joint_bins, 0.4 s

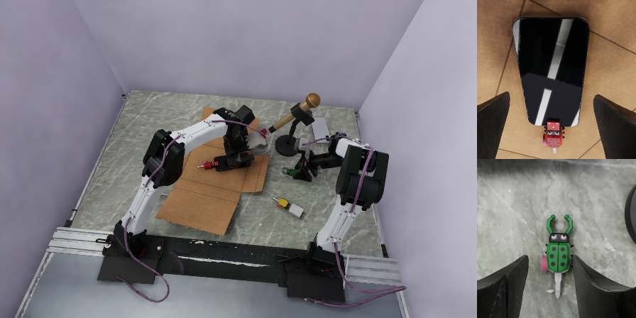R joints -11 114 69 -51 -53 -90, 340 -254 32, 10 79 -61, 98 -18 -8, 47. L joints -40 134 116 -62 8 35, 377 -1 46, 8 -25 -96, -96 -27 -1, 86. Camera -173 -46 924, 53 2 -85, 8 -100 2

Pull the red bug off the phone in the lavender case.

126 126 134 117 128 123 139 128 130 125 132 128 128 255
